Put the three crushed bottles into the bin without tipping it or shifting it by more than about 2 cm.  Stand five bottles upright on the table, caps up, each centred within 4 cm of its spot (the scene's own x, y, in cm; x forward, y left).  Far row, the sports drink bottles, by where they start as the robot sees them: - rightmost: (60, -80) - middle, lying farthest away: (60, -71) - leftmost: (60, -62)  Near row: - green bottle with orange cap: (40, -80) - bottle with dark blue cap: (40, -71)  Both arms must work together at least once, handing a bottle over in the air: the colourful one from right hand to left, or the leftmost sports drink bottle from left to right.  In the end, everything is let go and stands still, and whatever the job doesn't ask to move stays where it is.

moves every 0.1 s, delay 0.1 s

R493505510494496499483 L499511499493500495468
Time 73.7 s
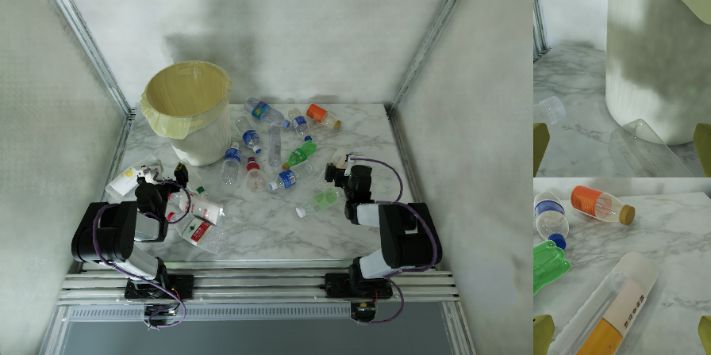C559 R570717392506541591600504492093 L415708387497512599599485505094

R486511519488493497483 L498523498486500491468
R479508532486490496491 L498523498483499487484
R473503537487487497500 L497515500485499486500
R471502535488486497500 L497507503488498485500
R472501533489487497500 L497504503488498485500
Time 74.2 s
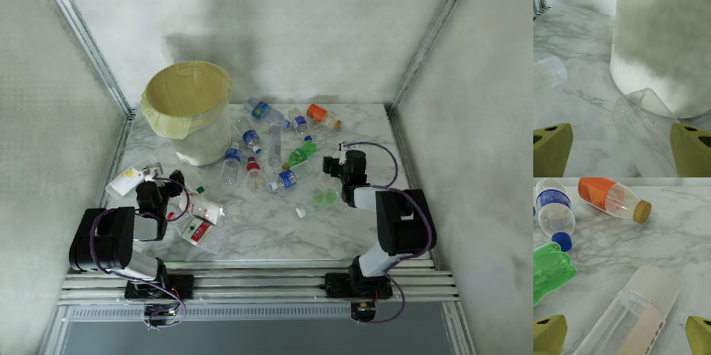C559 R564718404500551586600500500077 L413716385497531595596476511063

R471501532489487498500 L498504501488498485500
R471498533491487498500 L498502500488498485500
R478499522493490499500 L499500501492499489500
R483500514495492499500 L499500500490499487500
R486500510496494500500 L499499499487498485500
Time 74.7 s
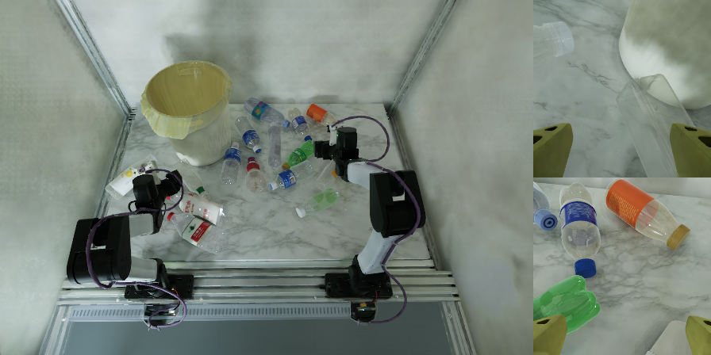C559 R557716416492558581599498511077 L412721384498547588591465520063

R485499512497494500500 L498494499485496483500
R484498514498494500500 L499493497484496482500
R484499512497494500500 L500497493482496482500
R485500512496494500500 L500501490480496481500
R485500511496494500500 L501500488479495481500
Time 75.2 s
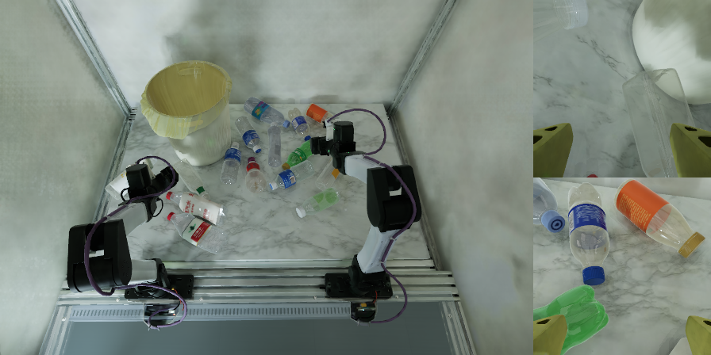C559 R554716421489560579599498515077 L410721383502564577582455535063

R485500511496493500500 L502498488479495481500
R485502510496493500500 L503499487478495482500
R485503510496493500500 L503502485476495481500
R485503509496494500500 L504503483475495481500
R484503509495494500500 L504501482475495481500
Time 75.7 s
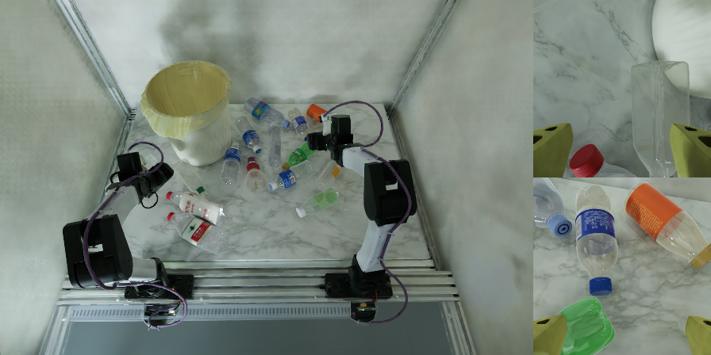C559 R551716425486563576598498519077 L408719381510579560570451553063

R484502509496494500500 L505499481475495482500
R484502509496494500500 L505498480475495482500
R485504508495494500500 L505498478474495482500
R485505508495493501500 L505498476474494481500
R485504508495493501500 L506496475474494481500
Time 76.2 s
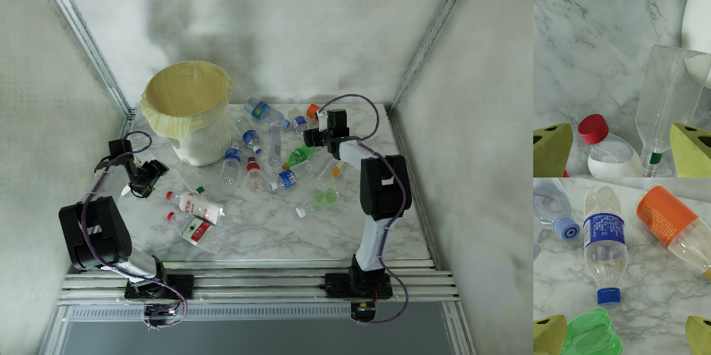C559 R548716429483566573597498523077 L407719378521590538558458570063

R485505507495494501500 L507494474473494481500
R485505507495494501500 L507491475473494481500
R484506507495494501500 L507490473473493481500
R484507508496494501500 L505489473473493481500
R484507509496494500500 L505487473474492481500
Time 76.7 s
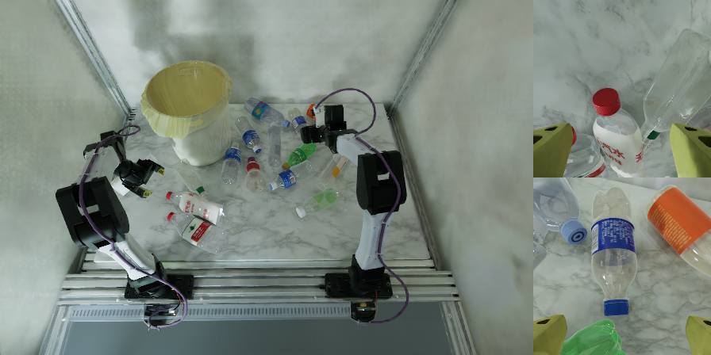C559 R545717432480569570596500528077 L405717374534593513545471585063

R484508510497495501500 L505489478478493482500
R485509511497495501500 L507492481481493484500
R488507507498496501500 L509493484486495487500
R489508506498496501500 L511497487489496490500
R490506504499497501500 L511498490492497492500
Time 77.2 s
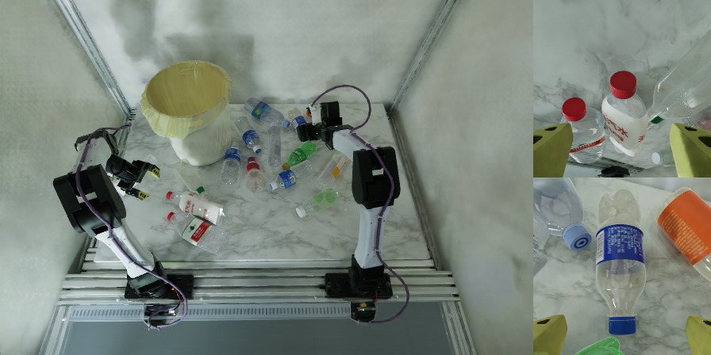C559 R543720435479570568596500529077 L404717371542591503539479590063

R489506506499497501500 L511501492493497493500
R489506506499497501500 L512503492494498493500
R490504507500497501500 L512504492494498493500
R491504506500497501500 L513506491494498493500
R491505507500497501500 L513507491494498494500
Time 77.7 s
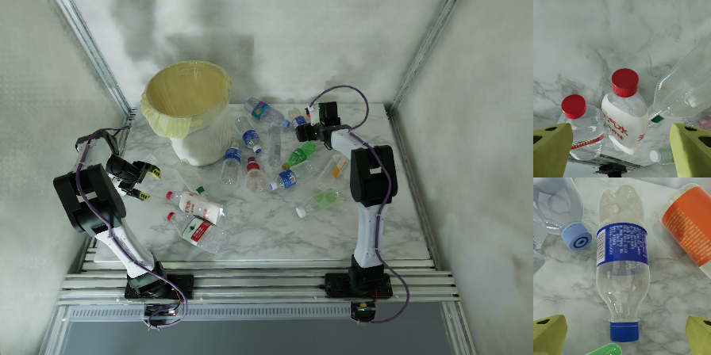C559 R542722437479571567595500530077 L405718371543590502537480591063

R491504507 L512506492494498494500
R491502506500497501500 L511503494495499494500
R491500504 L511502494496499494500
R491499504 L511502494495499494500
R491500503 L511501494495499494500
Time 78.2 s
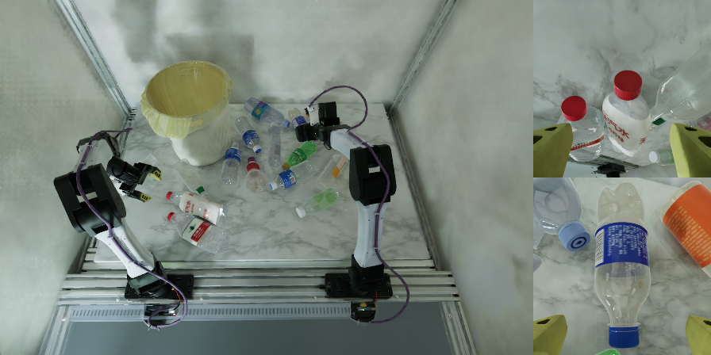C559 R542723437479571567595500530077 L405719371544590502536480591063

R492500503 L511501494495499494500
R493501502 L510500493496500495500
R496502500 L508499493496500496500
R498502499 L505499493496500497500
R500502499 L503499494497500498500
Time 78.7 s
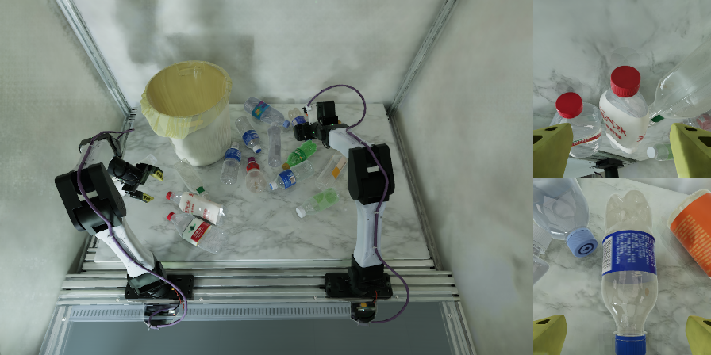C559 R540722438476570567595501532077 L407719370547588501535481592063

L502500496
L501499498
hold
hold
hold
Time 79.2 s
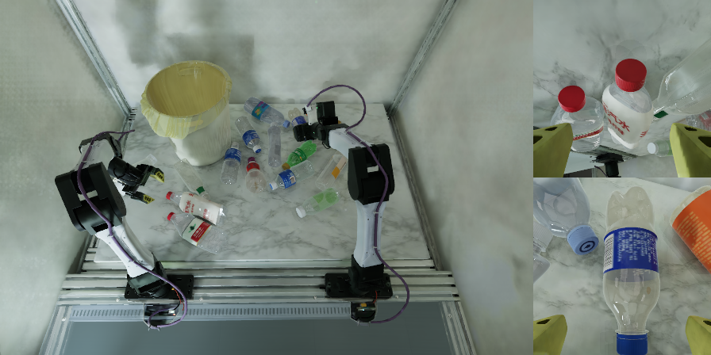C559 R540723438476571567595501533077 L408719369548588499534482592063

hold
R500511508497500499508 L503512508498499505494
R499521515494500498508 L507522514497498509494
R499522513494500498505 L505523515497498510500
R499524509495501498500 L501526513499498510500
R499520508497501499500 L497525511501498509500
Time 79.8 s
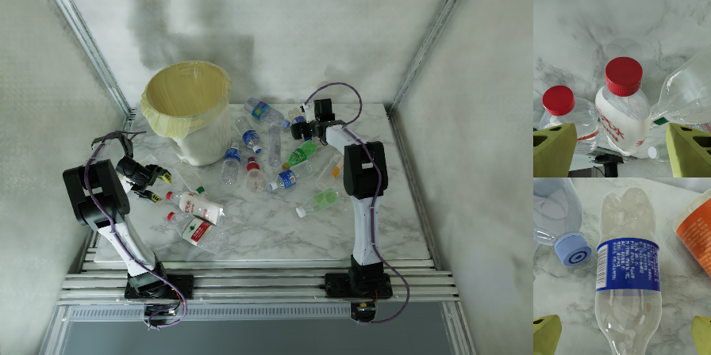C559 R539729443477574563594502533084 L413724371546588494535488593058

R498515513 L497526509502499508500
R498510510 L496520509502500507500
R498508507 L495518509503500506500
R498506507 L494515508503500506500
R498506507 L495516505503500506500
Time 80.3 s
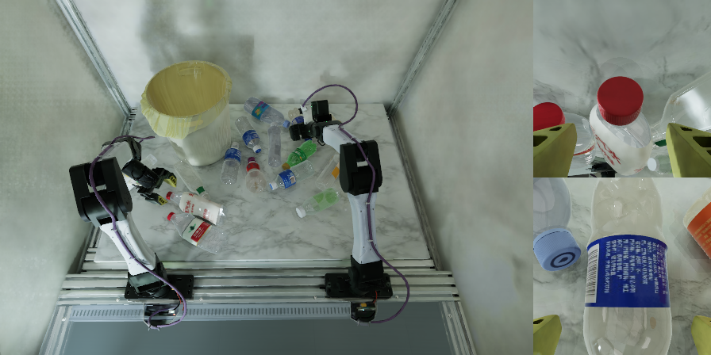C559 R538733447477574563594502533084 L415730371545589493534491593058

R499508506 L496515505502501505500
R499509504 L495514505502501505500
R500508504 L495513506503501505500
R499508505 L495513505502501505500
R500507504 L495512505502500505500
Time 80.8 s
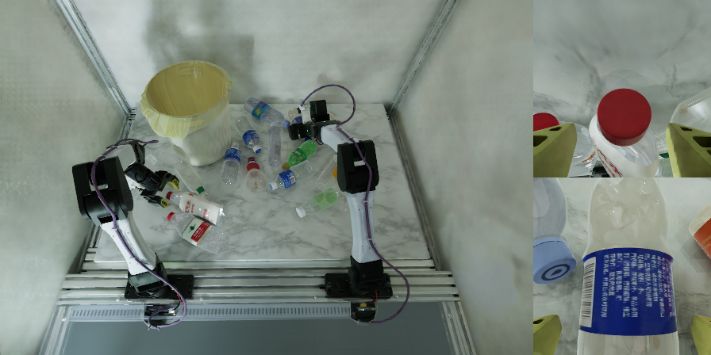C559 R537736450476574563594502533084 L417733369545589491535492593058

R500505502 L494510506503500505500
R501504500 L493508506503500505500
R501502500 L493506507503500505500
R502502500 L492505507503501505500
R502502500 L492505507503501505500
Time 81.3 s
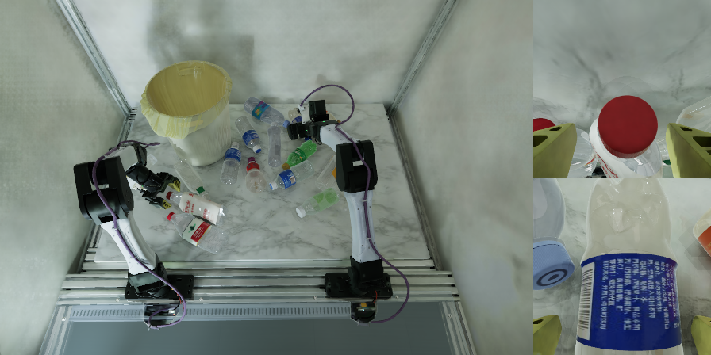C559 R536736450476574563594502534084 L417734369545589491535492593058

R502503500 L492505507503501505500
R502502500 L493505506503501505500
R502502500 L495503504502500504500
L497502503
hold
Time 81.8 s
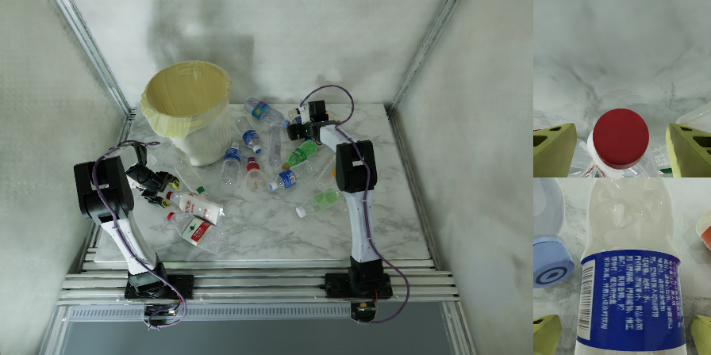C559 R536737450476574563594502534084 L416736371541591493536491593058

hold
hold
hold
hold
R500499500500500500460 L501500499500500499460
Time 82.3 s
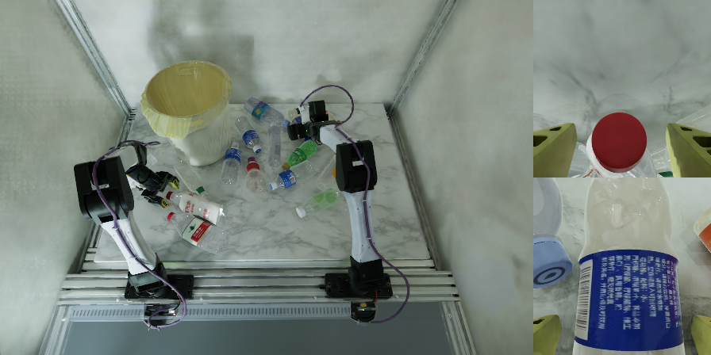C559 R537737450477574563594501533084 L415736371540591493536491593058

R500499500500500500460 L500499499500500499460
R500500500500500500460 L500499499500500499463
R500499500500500500460 L500499500500500499473
R500499500500500500460 L500499500500500499473
R500500500500500500460 L500499500500500499473
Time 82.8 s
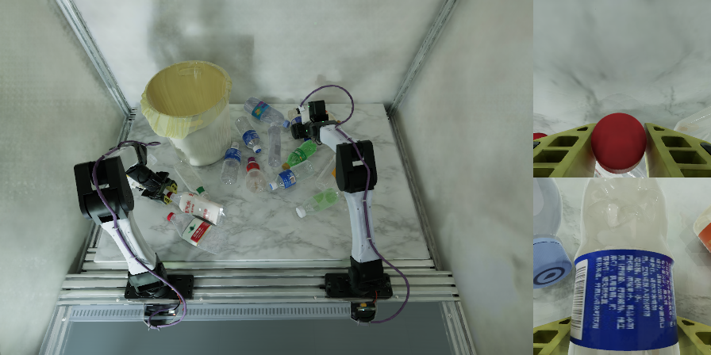C559 R537737450477574563594501533054 L415736371540591493536491593028

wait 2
R501495497499500499490 L501492498
R502490495497500497490 L501484497
R503478493497500494490 L501468498505500502490
R504466492497500491490 L500452500510500505490
R504456492499499488490 L499438504518501508490
R504445493500499486490 L497433505522501511490
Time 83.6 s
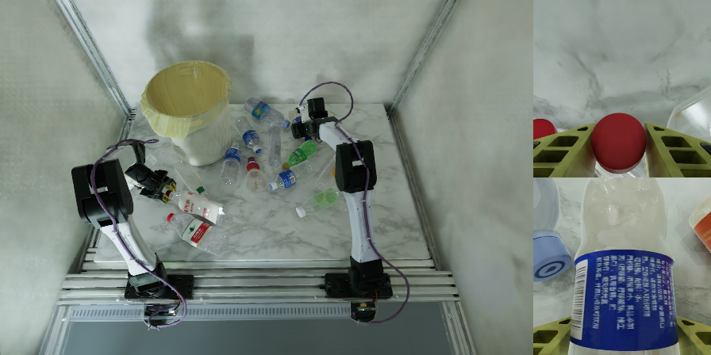C559 R537735448483579559595498531054 L415727372538593501536485592028

R505439493502498484490 L498439503522502512490
R505434494503498483490 L499448501521502513490
R505434495505498483490 L499455499520502512490
R505434496506498484490 L498459499521503512490
R506441496505498485460 L497464502520503511490
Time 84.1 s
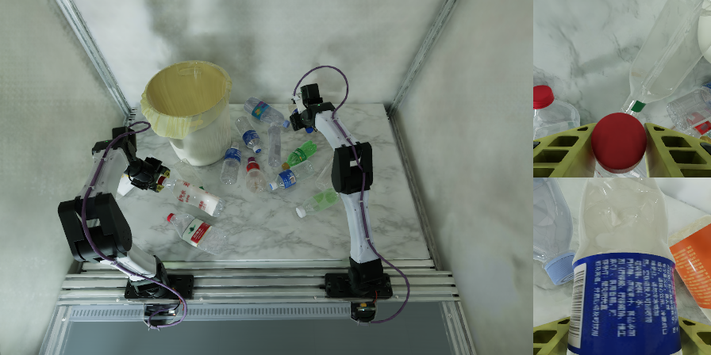C559 R536719449495580560593481532055 L416707371527593524542466584028

R507446495504498485460 L497468504519503511490
R507462495503498488460 L497478507515503509490
R507483493500499491460 L496485508511502507490
R507502492497499493460 L496489509509501506490
R506502493497499495460 L496490509508501505490
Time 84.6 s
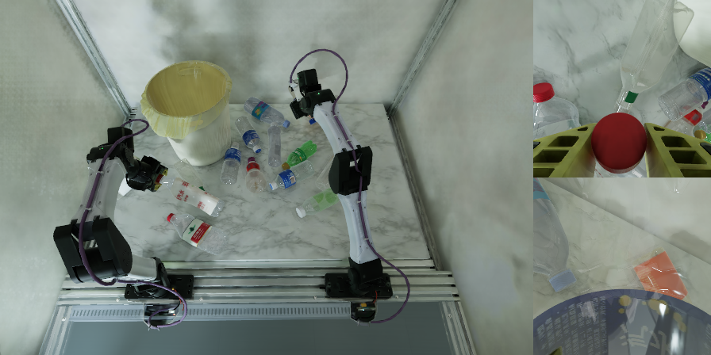C559 R537705449503577564590470532050 L416701370523592532545460580028

R504500496499499496490 L496490509508501505490
R504499497499499497490 L497490509508501504490
R503498497 L497491508507501504490
R502498497 L498492505506501503490
R501498498 L499496503503501501490
